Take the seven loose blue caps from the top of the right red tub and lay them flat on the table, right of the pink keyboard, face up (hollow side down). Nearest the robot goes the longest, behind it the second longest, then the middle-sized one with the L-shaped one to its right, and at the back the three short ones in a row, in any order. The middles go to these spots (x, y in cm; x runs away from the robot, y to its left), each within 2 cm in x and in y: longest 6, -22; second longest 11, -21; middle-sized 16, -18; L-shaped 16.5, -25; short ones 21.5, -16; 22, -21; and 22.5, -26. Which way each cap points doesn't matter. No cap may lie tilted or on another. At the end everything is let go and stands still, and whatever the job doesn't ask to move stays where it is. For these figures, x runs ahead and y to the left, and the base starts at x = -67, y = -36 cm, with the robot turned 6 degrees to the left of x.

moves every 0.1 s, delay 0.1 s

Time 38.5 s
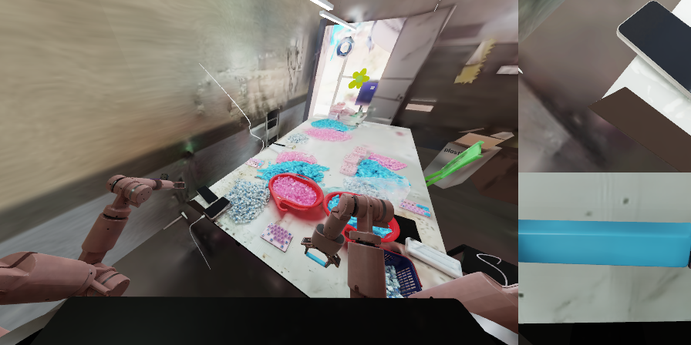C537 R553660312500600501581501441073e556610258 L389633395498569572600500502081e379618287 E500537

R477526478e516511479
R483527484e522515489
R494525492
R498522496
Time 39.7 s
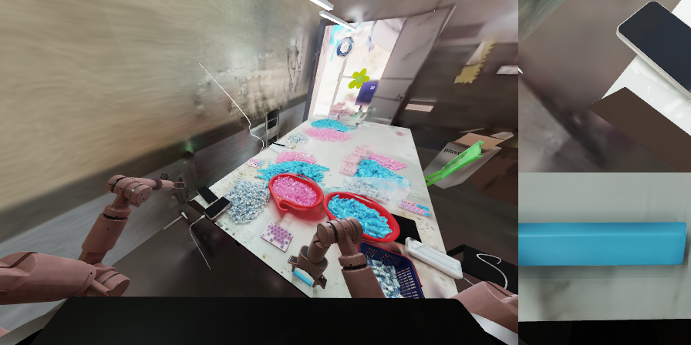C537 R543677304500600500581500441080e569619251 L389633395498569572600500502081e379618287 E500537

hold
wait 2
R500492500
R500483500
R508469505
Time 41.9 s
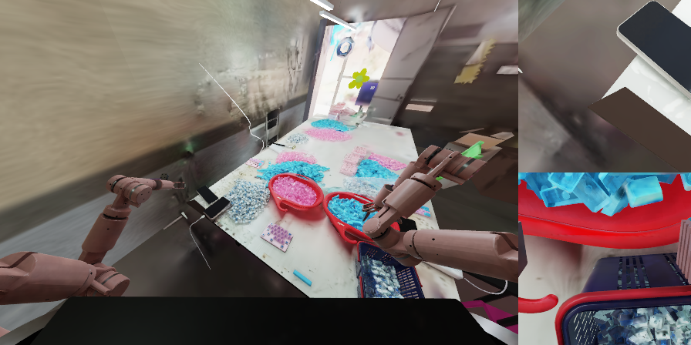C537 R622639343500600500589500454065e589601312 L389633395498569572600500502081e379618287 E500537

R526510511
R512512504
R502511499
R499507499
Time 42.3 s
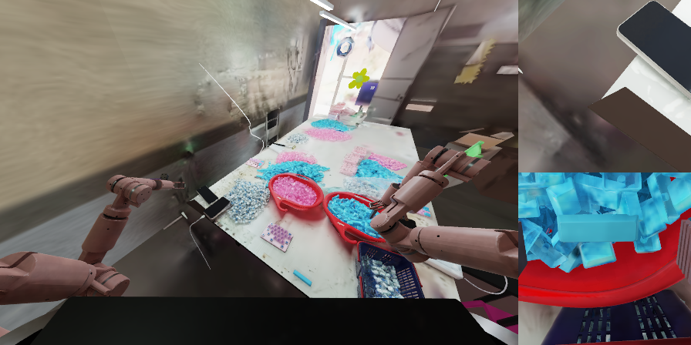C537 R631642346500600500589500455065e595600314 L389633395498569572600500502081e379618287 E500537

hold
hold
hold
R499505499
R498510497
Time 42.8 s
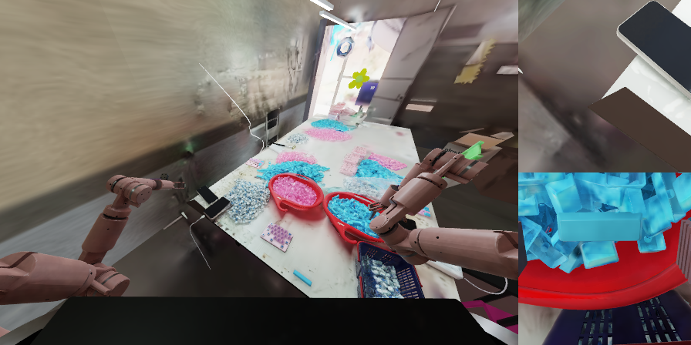C537 R631644346500600500589500455065e594601313 L389633395498569572600500502081e379618287 E500537

R497516496
R497519496
R497517497
R499514498e506512489
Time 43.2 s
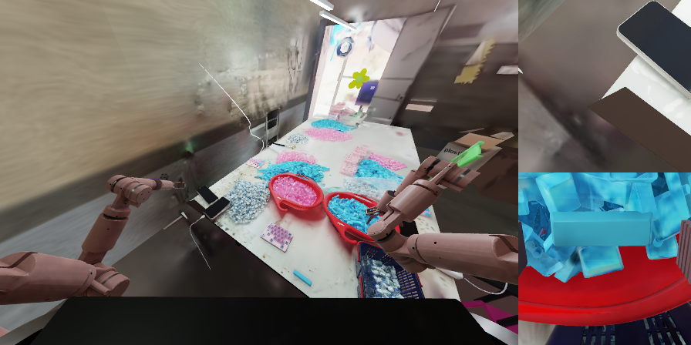C537 R630650345500600500589500455065e592604310 L389633395498569572600500502081e379618287 E500537

R500510499e510512490
R502507499
R500504500500499500482
R500501500500499500482
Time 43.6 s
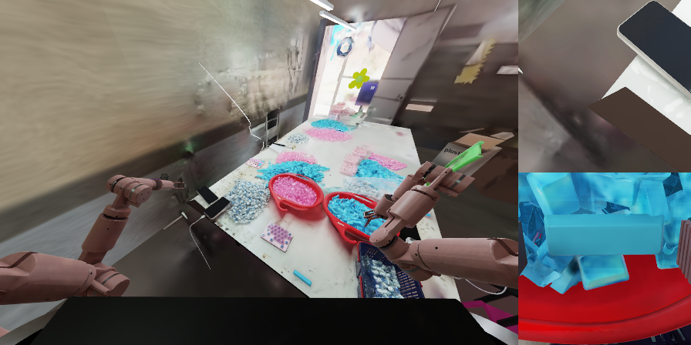C537 R629654344500600500589500455062e594608307 L389633395498569572600500502081e379618287 E500537

R500500500500500500488
R500500500500500500495
R500500500500500500495
R500500501500500500495
R500500500500500500505
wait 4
R500492500
R500484500
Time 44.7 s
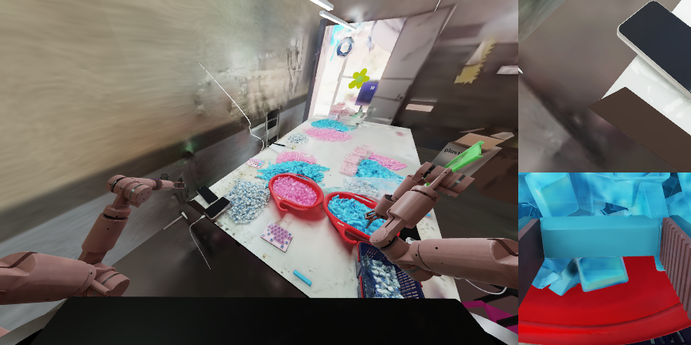C537 R629654344500600500589500455052e594607307 L389633395498569572600500502081e379618287 E500537

R484477495
R468473489
R453483484500501500500
R444494480500502500500
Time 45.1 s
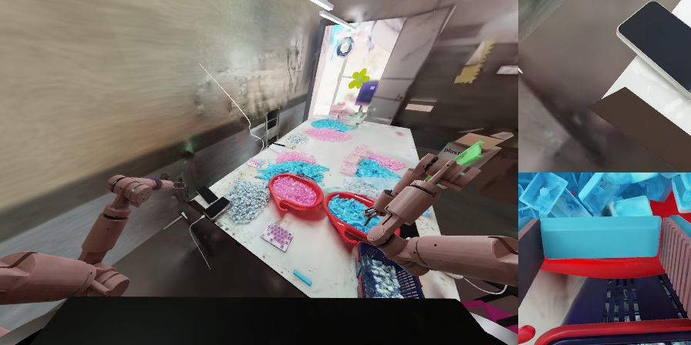C537 R620645341500600500589500454052e589606307 L389633395498569572600500502081e379618287 E500537

R440499478500503500500
R439501478500503500500e434490468
R439505478500503500500e432487460
R436508478500503501500
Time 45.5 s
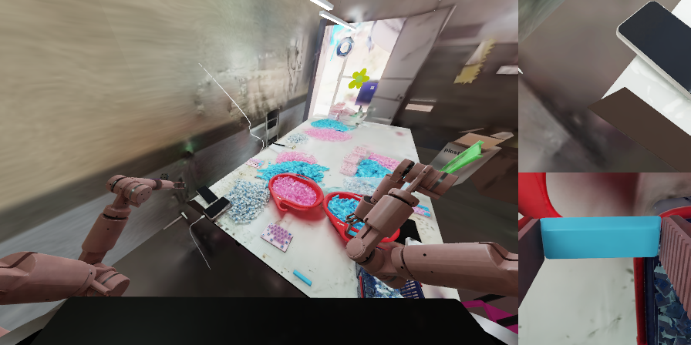C537 R595645332501600500586499450052e568605295 L389633395498569572600500502081e379618287 E500537

R440515478500503501500
R441521477500503501500
R466513485e497509471 Le500500500
R490503494e517517498 Le500500500
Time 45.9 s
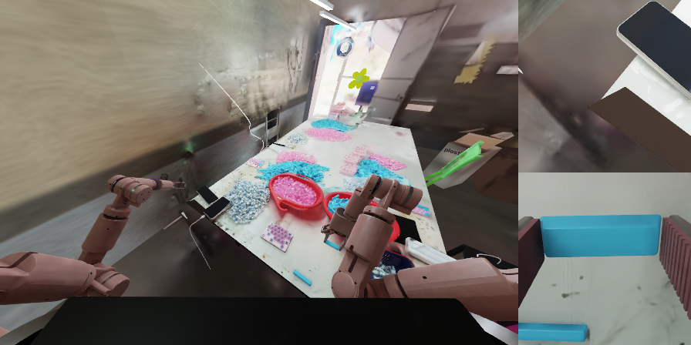C537 R571651324500600501583501445052e551602275 L389633395498569572600500502081e379618287 E500537

R504500501e516513505 Le500500500
R480511493500501500500
R459523485500503500500
R456527482e498506463
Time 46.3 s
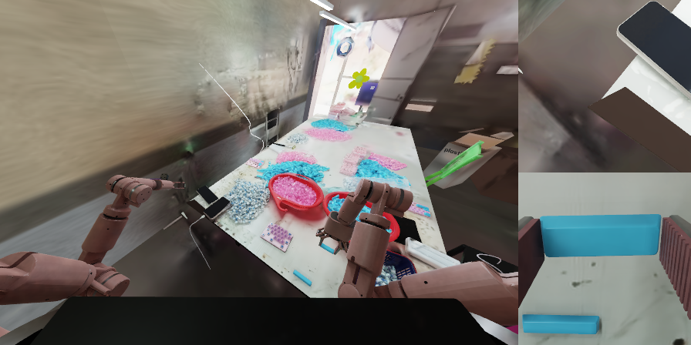C537 R565654321500600501582500443052e554607270 L389633395498569572600500502081e379618287 E500537

R462528484499501501500e509511473
R476529489
R482528491500500500500
R491525494e517514492
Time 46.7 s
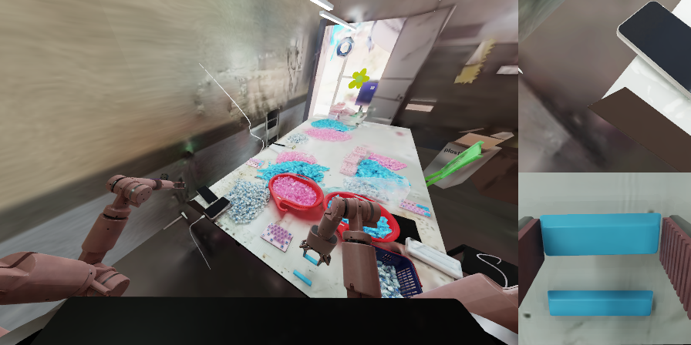C537 R552666316500600501581501441052e555610258 L389633395498569572600500502081e379618287 E500537

R496522496e522517500
R502516500
R501510500
R501505500499500500514e516510507
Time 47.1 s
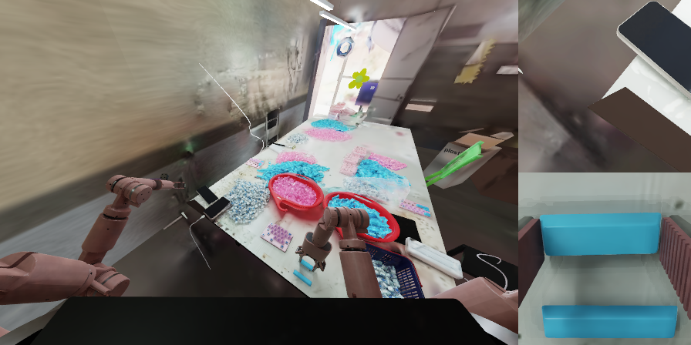C537 R549674315500600501581501442052e561614256 L389633395498569572600500502081e379618287 E500537

R500502500499500500514e519512510
R502500502501500499510
hold
hold
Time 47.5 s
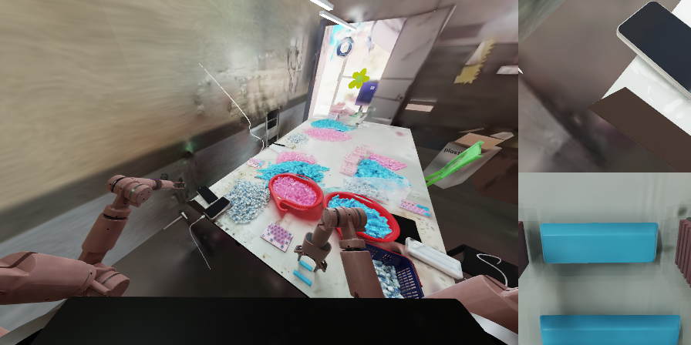C537 R550675315500600500581500441064e565617258 L389633395498569572600500502081e379618287 E500537

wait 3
R500494500
R500487500
R502475504e508502521
R505465508500499500500e510501531
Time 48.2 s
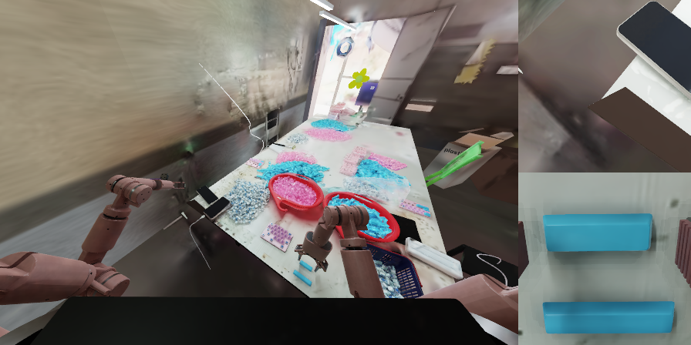C537 R549671315500600500581500441064e565616261 L389633395498569572600500502081e379618287 E500537

R515462522501492499500
R520460531501487500500
R526464537501480500466
R528468540501474500466
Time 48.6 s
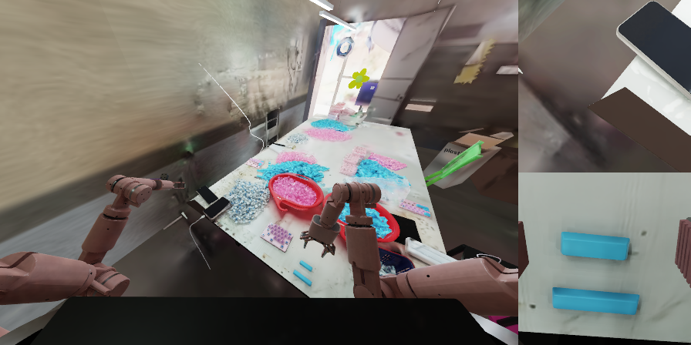C537 R556655323500600499589500455059e570614279 L389633395498569572600500502081e379618287 E500537

R530472542501470500476
R531475543501466500494e527481546
R532479544501463500500e529479542
R532483545500462500500
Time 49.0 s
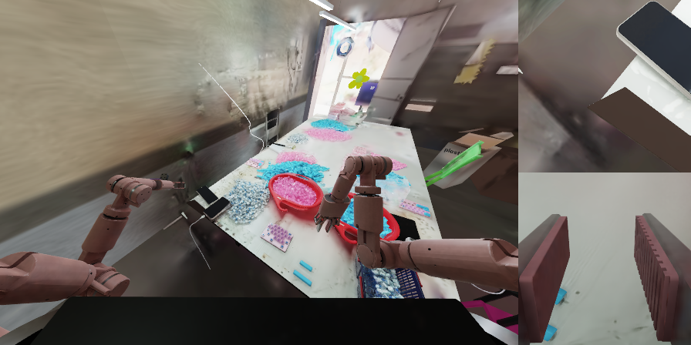C537 R568644340500600500600500504030e581608300 L389633395498569572600500502081e379618287 E500537

R533487545500462499500
R533489546501463499500
R533492544501465500500
R532493542500468500500
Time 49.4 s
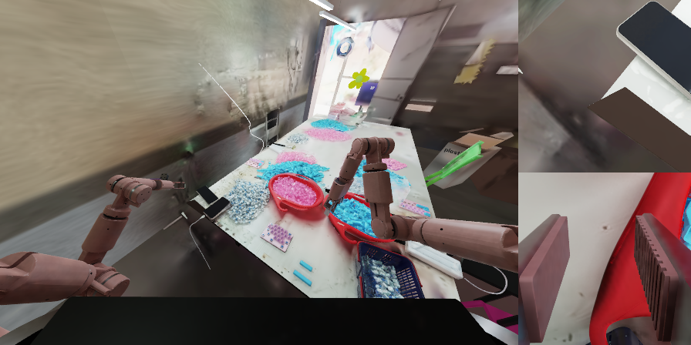C537 R581640359500600500581500559030e596598314 L389633395498569572600500502081e379618287 E500537

R528497537500473499500
R525500531500477499500
R519507520499485500500
R514512513500492500500
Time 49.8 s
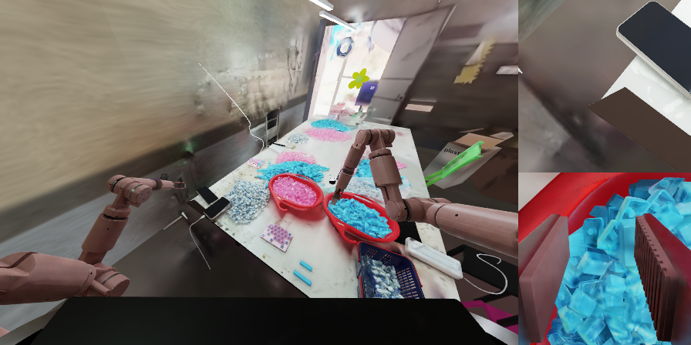C537 R593639374500600500552500586030e605588321 L389633395498569572600500502081e379618287 E500537

R507512505500496500500
R503510500
R501505499
hold
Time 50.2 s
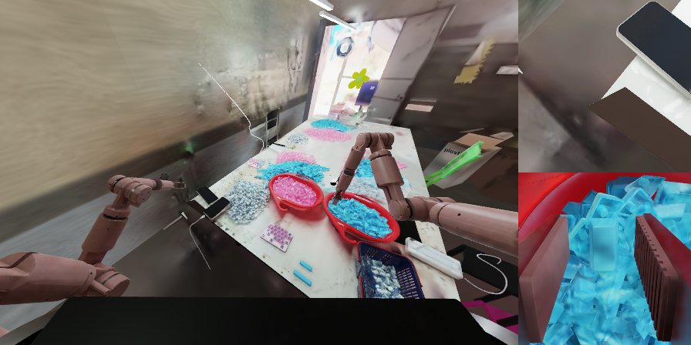C537 R595644377500600500547500588030e607588321 L389633395498569572600500502081e379618287 E500537

hold
hold
R502505499
R504510499
R505514498
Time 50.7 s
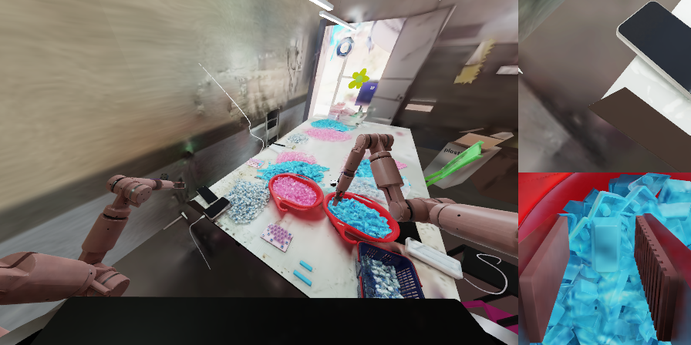C537 R596645376500600499547501588030e608589320 L389633395498569572600500502081e379618287 E500537

R505517498500499500500
R503516499
R502513499
R501509499
